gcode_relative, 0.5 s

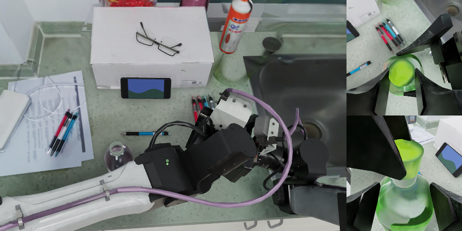R 265 -150 163, 31 95 4, 95 -31 0, 78. L 265 -143 221, 76 -43 -50, -50 -87 -1, 37. Camera 3 0 805, 47 -8 -88, -4 -100 7

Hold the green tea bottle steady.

T1 G91 G1 X0.0 Y0.0 Z0.0 A0.0 B0.0 C0.0 S66.3
T2 G91 G1 X2.0 Y0.8 Z-0.7 A0.0 B0.0 C0.0 S0.0
